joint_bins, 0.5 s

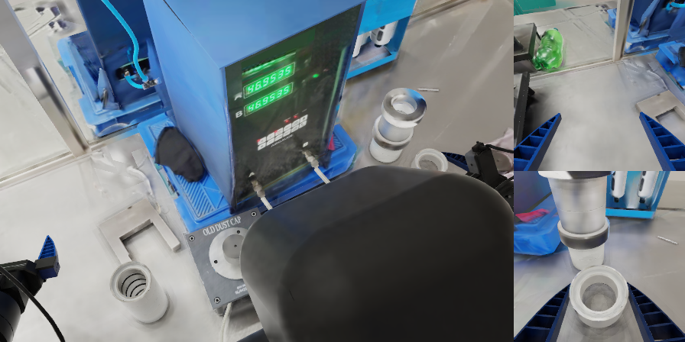R joints 18 -18 -45 -90 86 -60 9, 298 -481 47, 89 15 -42, 17 -98 1, 70. L joints -8 14 32 -126 -138 -82 -63, 444 321 171, 80 -21 -57, -25 -97 0, 102. Camera 15 81 955, 43 -22 -88, -45 -89 0

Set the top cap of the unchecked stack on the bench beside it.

124 126 134 146 120 133 111 72 128 128 128 128 128 128 128 255
